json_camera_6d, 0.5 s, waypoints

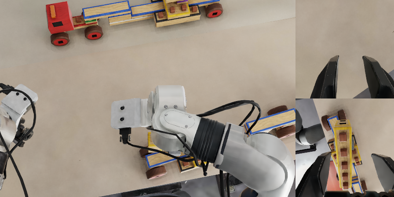R 26 58 720, 0 32 95, 0 -95 32, 55. L -285 73 825, 10 18 98, 82 54 -18, 30. Camera 929, 0 -32 -95
{"right": {"position": [0.026, 0.058, 0.720], "rotation": [-1.000, 0.005, 0.003, -0.004, -0.949, 0.316], "gripper": 0.055}, "left": {"position": [-0.285, 0.073, 0.825], "rotation": [0.559, -0.823, 0.097, 0.824, 0.538, -0.179], "gripper": 0.030}}

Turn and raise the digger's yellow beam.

{"right": {"position": [0.019, 0.076, 0.739], "rotation": [-0.999, 0.037, -0.003, -0.036, -0.943, 0.332], "gripper": 0.055}, "left": {"position": [-0.285, 0.073, 0.825], "rotation": [0.559, -0.823, 0.097, 0.824, 0.538, -0.179], "gripper": 0.029}}
